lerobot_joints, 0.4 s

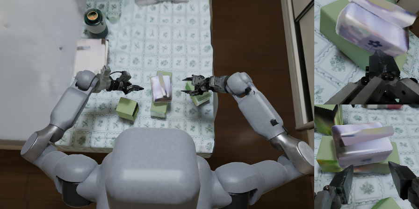R joints -32 34 -12 96 16 -8 -53, 472 -111 216, 20 71 -67, 97 -5 24, 52. L joints 37 -47 7 -83 -36 31 54, 463 95 169, 13 -82 -55, -81 -41 42, 0. Camera 19 -7 1353, 29 2 -96, 5 -100 0
{"right_j1.pos": -32.4, "right_j2.pos": 34.1, "right_j3.pos": -12.4, "right_j4.pos": 95.8, "right_j5.pos": 16.0, "right_j6.pos": -7.9, "right_j7.pos": -52.7, "right_grip.pos": 59, "left_j1.pos": 37.0, "left_j2.pos": -46.8, "left_j3.pos": 6.9, "left_j4.pos": -83.0, "left_j5.pos": -36.1, "left_j6.pos": 31.5, "left_j7.pos": 54.1, "left_grip.pos": 0}

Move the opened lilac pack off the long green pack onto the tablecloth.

{"right_j1.pos": -27.6, "right_j2.pos": 39.0, "right_j3.pos": -16.2, "right_j4.pos": 88.5, "right_j5.pos": 11.5, "right_j6.pos": -1.9, "right_j7.pos": -57.7, "right_grip.pos": 59, "left_j1.pos": 37.1, "left_j2.pos": -46.8, "left_j3.pos": 6.9, "left_j4.pos": -83.1, "left_j5.pos": -35.9, "left_j6.pos": 31.6, "left_j7.pos": 54.1, "left_grip.pos": 0}
